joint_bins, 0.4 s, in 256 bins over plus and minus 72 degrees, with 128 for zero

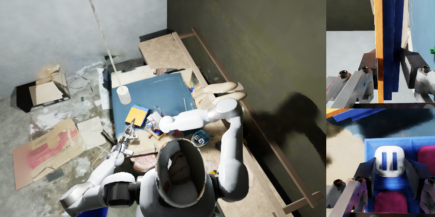R joints 26 76 -89 96 114 -19 37, 482 126 126, 41 36 -84, 72 -69 5, 37. L joints 67 -38 8 -89 48 3 -38, 506 247 147, 93 -37 5, 4 -2 -100, 27. Camera -86 40 1342, 50 0 -87, -3 -100 -2

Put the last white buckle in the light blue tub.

132 123 132 135 131 123 131 0 128 128 128 128 128 128 128 0
